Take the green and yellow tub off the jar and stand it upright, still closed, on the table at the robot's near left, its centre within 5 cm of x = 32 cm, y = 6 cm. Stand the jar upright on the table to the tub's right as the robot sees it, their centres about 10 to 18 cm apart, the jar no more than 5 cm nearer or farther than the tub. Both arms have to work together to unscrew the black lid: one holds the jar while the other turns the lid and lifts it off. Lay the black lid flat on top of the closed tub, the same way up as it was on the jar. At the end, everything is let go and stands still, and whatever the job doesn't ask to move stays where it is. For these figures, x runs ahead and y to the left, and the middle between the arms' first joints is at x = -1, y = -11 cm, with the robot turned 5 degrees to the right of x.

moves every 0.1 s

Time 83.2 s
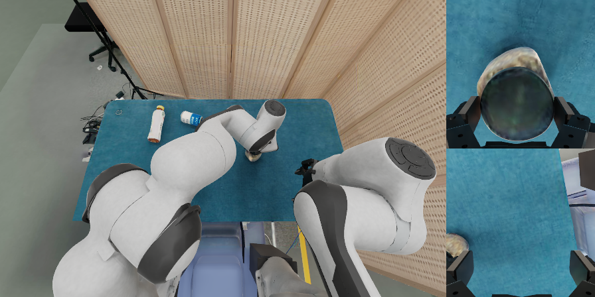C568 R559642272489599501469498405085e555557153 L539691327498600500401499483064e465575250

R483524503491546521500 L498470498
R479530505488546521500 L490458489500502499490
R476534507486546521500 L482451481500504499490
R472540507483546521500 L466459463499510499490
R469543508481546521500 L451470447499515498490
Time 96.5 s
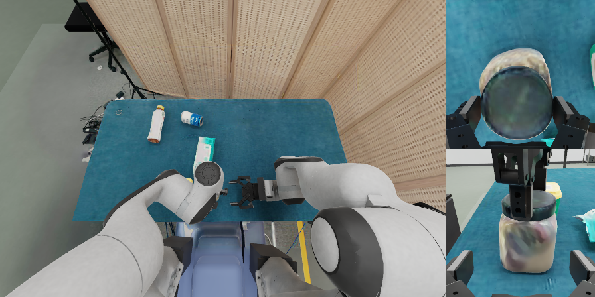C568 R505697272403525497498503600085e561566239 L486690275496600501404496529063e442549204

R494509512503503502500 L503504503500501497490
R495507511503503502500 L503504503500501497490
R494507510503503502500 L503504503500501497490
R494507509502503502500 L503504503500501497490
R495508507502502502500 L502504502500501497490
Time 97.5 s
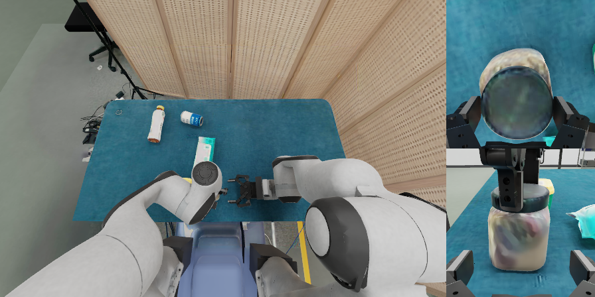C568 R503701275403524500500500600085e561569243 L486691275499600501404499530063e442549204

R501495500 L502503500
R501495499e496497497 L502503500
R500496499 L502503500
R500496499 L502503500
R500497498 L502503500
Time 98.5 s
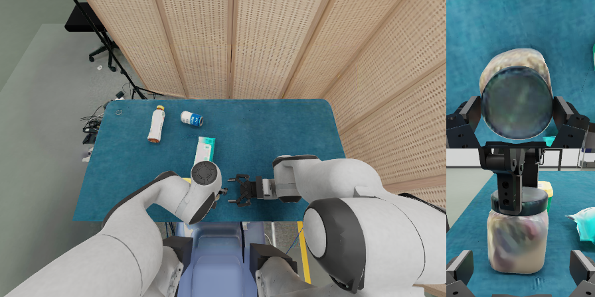C568 R503700275403523500500499600085e560569243 L486691275499600501405499530063e442549204

R501499498 L502503500
R501499498 L502503500
R501500498 L502503500
L502503500
L502503500
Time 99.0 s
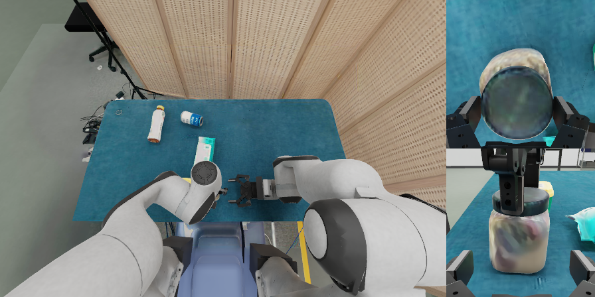C568 R503700275403523500500500600085e560569242 L486691275499600501405499530063e442549204

L502503500
L502503500
R497500500 L502503500
R494501499 L502503500
R486502498 L502503500
R478504496 L502503500
R470507495 L502503500
R465510495 L502503500
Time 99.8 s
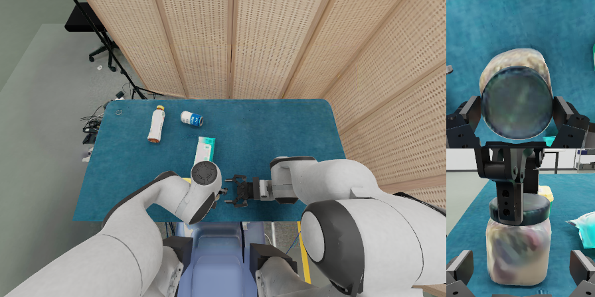C568 R498699275402522502502501600085e558569242 L486691275499600501405499530063e442549204

R464514496 L502503500
R464516497501498498500 L502503500
R467518497 L502503500
R469519498 L502503500
R476519500 L502503500
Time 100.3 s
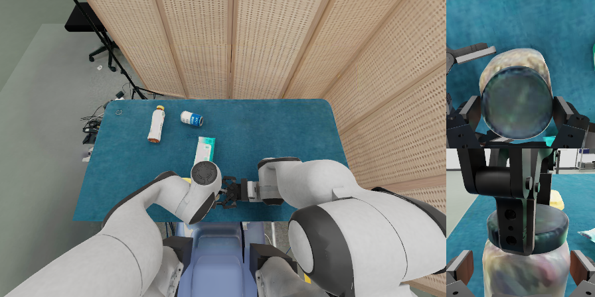C568 R486700273403522501501501600085e553569243 L486691275499600501405499530063e442549204

R481518502 L502503500
R488516504 L502503500
R491515504 L502503500
R493514504 L502503500
R494514504 L502503500
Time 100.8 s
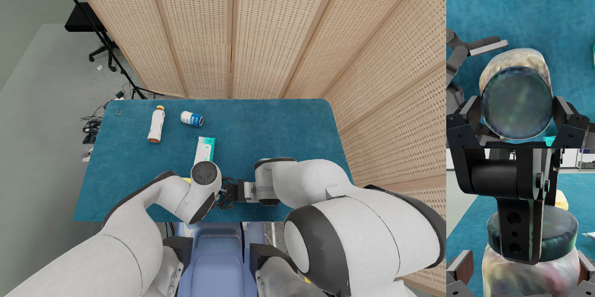C568 R484701272403522501501501600085e552570243 L486691275499600501405499530063e442549204

R494514504501499499460 L502503500
R494514504501499499460 L502503500
R494512503500499499460 L502503500
R494511498500497499460 L502503500
R495511497500497499460 L503503499
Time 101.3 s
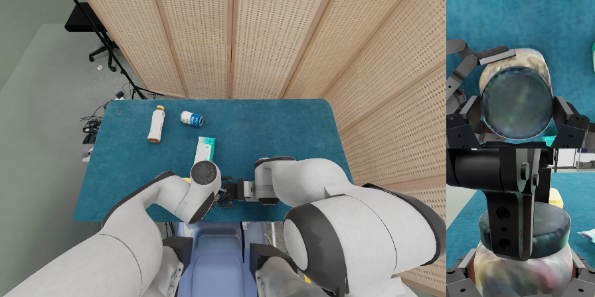C568 R483702274403523502502500600071e552570244 L486691275499600501404499530063e441549204

R495511498500497499460 L503503499
R495511497 L503503499
R495511497 L503503499
R495511497 L503503499
R495511497 L503503499
R495511498 L503503499
R495511497 L503503499
R495511497 L501498500
R495511497 L499493500
R495511497 L499493500500497500490
R495511497 L499493500500493500490
R495511497 L499493500500481501490
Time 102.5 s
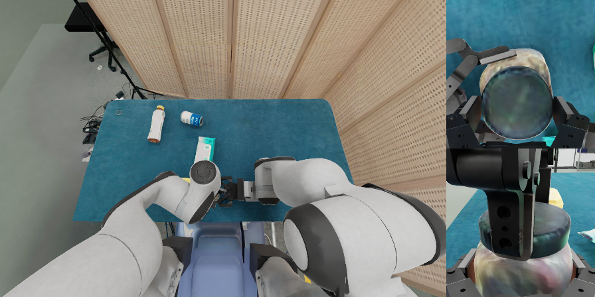C568 R483702274403523502502500600071e552570244 L486691275500600500404500528063e442549204

R495511497 L499493500500470501490
R495511497 L499493500500458501490
R496511497 L500493499500451501490
R496511497 L501492499500447501490
R496511497 L501492499500445501490
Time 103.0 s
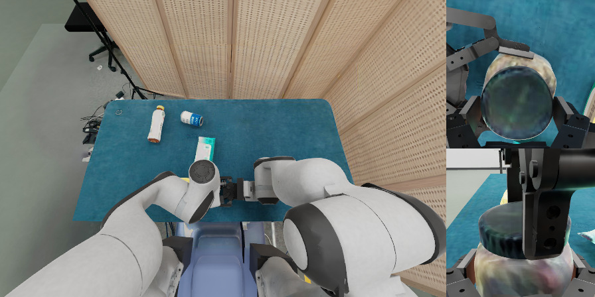C568 R483702274403523502502500600071e552571244 L486691276500600500401500484064e442549204

R496511496 L500500500500500500490
R496511496
R496511496
R497511496 L500499500
R496511496
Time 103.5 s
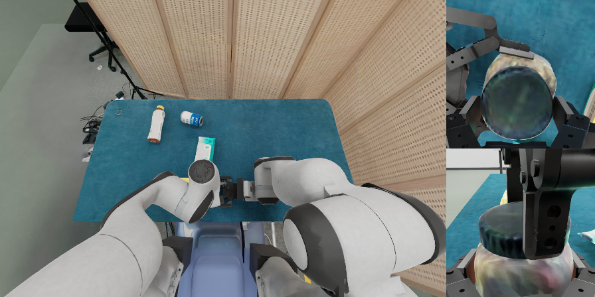C568 R483702274403523502502500600071e552571244 L486691276500600500401500483064e442549204

R496511496
R497511496 L500497500500498500490
R497511496 L500495500500495500490
R496511496 L500494500500487500490
R497511496 L500493500500479500490
R497511496 L499493500500473501490
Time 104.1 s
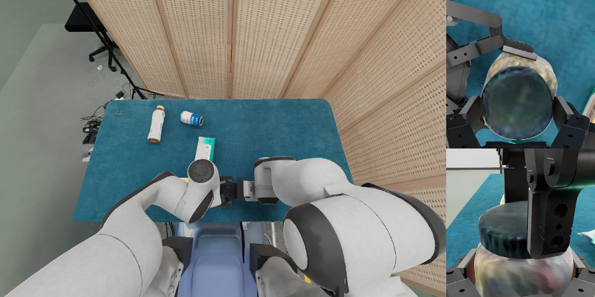C568 R483702274403523502502500600071e552571244 L486691276500600499404500474064e442549204

R497511496 L499493500500471501490
R497511496 L500493500501470501490
R497511496 L500492500501469501490
R497511496 L500492499501469501490
R497511496 L500492499501469501490
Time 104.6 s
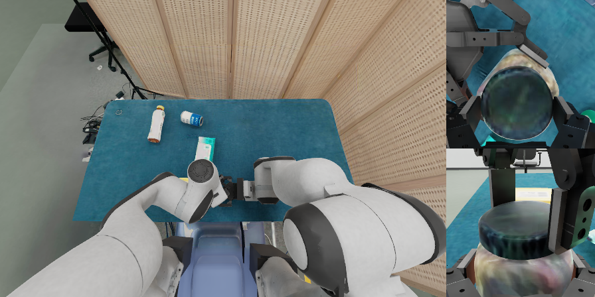C568 R483702275403523502502500600071e552571244 L486691275500600499419500442063e442549204

R497511496 L500492499501470501490
R497511496 L500491499501470501490
R497511496 L500491499501470501490
R497511496 L500491499501469501490
R497511496 L500491499501469501490
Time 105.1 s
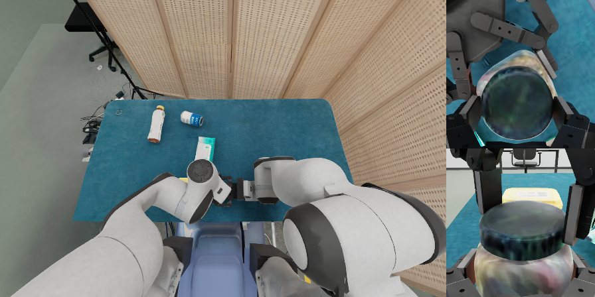C568 R483702275403523502502500600071e552571244 L486691275500600498444499417063e443549203

R497511496 L500491499501469501490
R497511496 L500490500501470501490
R497511496 L500490500502470501490
R497511496 L500489499502470501490
R497511496 L500489499502470501490
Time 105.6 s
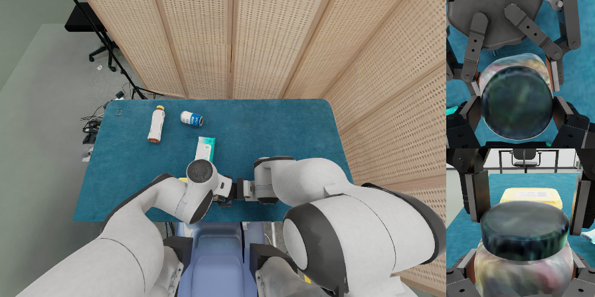C568 R483702275403523502502500600071e552571244 L486691275501600498476498403063e443549202

R497511496 L500488499502470501490
R497511496 L500487500502470501490
R497511496 L500486500502470501490
R497511495 L500486499502469501490
R497511495 L500485499502469502490
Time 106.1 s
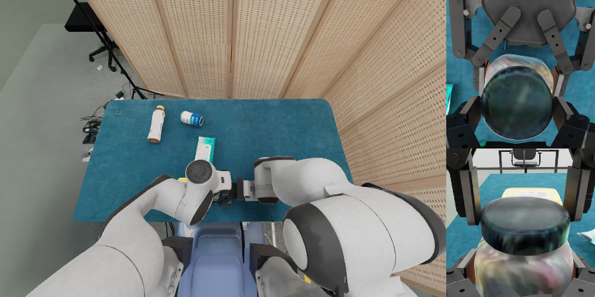C568 R483702275403523502502500600071e552571244 L486689275501600498510498401063e443549200

R497511495 L499484499501469502490
R497511495 L499484499501474502490
R497511495 L499483500501480501490
R497511495 L500484500501487502490
R497511495 L500485500502492502490
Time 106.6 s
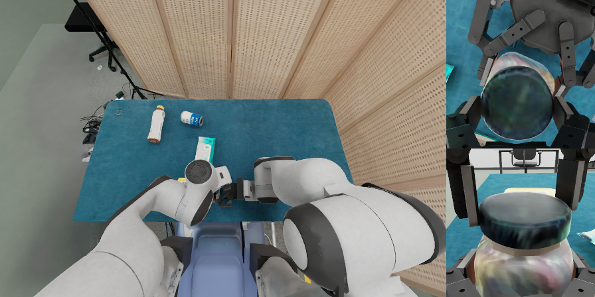C568 R483702275403523502502500600071e552571244 L486688275502600498534498406063e444549198

R497511495 L500486500502495502490
R497511495 L500486500502496502490
R497511495 L500487500502496502490
R497511495 L500487500501497502490
R497511496 L499490500
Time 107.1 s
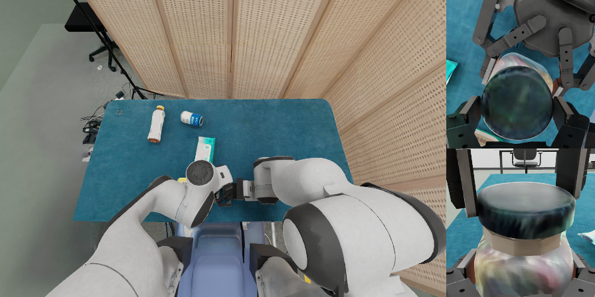C568 R482702274403523502502500600071e552571244 L486686275500600500537500407063e444549195

R498511496 L498495500
R499511496
R500511496 L499503500
R501511496 L500504500
R501511496 L501504500
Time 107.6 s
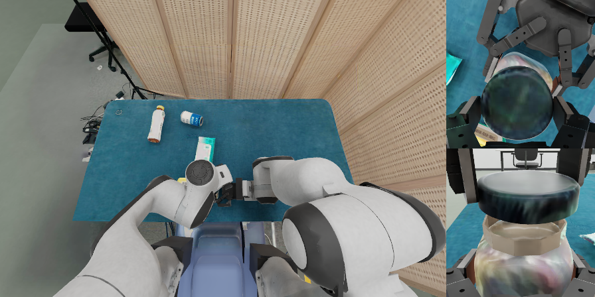C568 R482702274403522501501500600071e552571244 L485684275499600500538500408063e444549193

R501511496 L501504500
R501511496 L501504500
R501511496 L501504500
R501511496 L501504500
R501511496 L501503500
R501511496 L501502501
R501511496 L501501502
R501511496 L501500503
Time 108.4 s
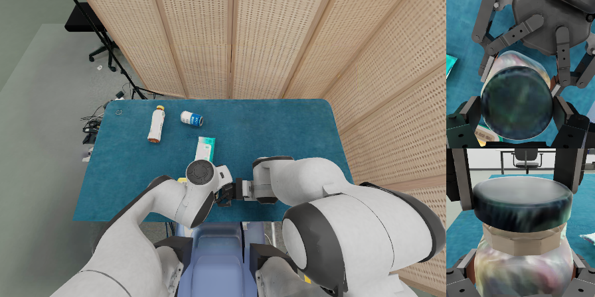C568 R482702274403522501501500600071e552571244 L485685274499600499538499408063e444549194

R501511496 L501499503
R501511496 L501499503
R501511496 L501499502
R501511496
R501511496
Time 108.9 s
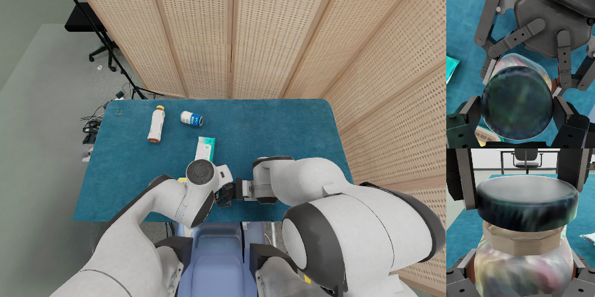C568 R482702274403522501501500600071e552571244 L486685275500600499538499408063e444549194

R501511496
R501511497
R501511496 L499496500
R501511496 L498492500
R501511496 L490485501
R501511496 L482479502
R501506498500499498514 L463479503
R500500499500499498514 L449481503
R500500499500499498514 L435485502
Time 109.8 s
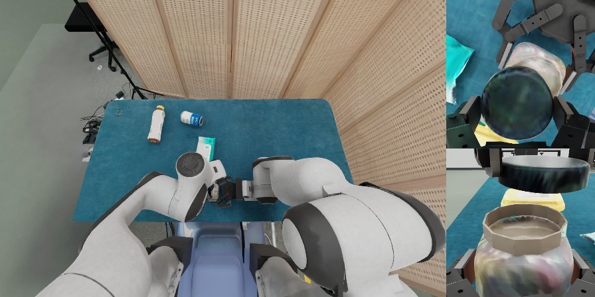C568 R482702274403523501501500600080e552571244 L478681279501600498538498408063e442549192

R500499499500499499509 L426490500
R503495501 L428498497
R507493502 L434503495
R517491503 L454514493
R527488503 L472523493
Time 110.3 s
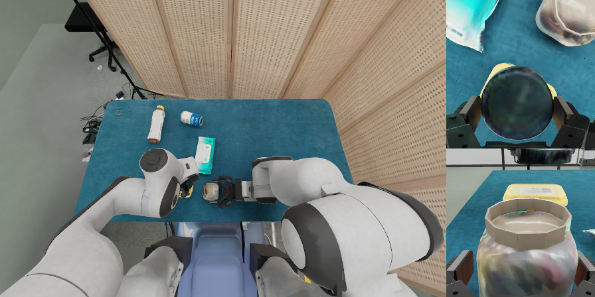C568 R483703274403524501501500600085e552571245 L456683281500600498539498408063e440549190

R538485502500501501500 L487526492
R546480501 L495527493
R546475499 L498523494
R544472496 L499519496
R533472494 L498515496
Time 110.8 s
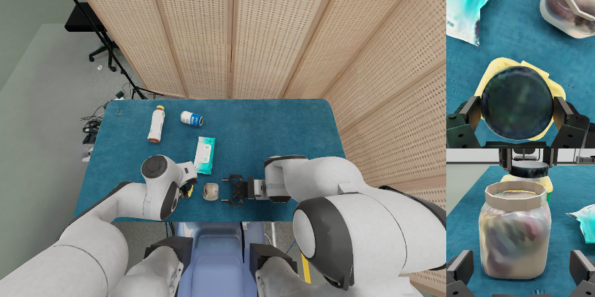C568 R496703276403525503502499600085e557571244 L454691280500600499538499408063e440549197

R524473492 L498512496
R514476492 L497507496
R508478491 L497504496
R506479491 L497501496
R505479491498499502500 L497500497
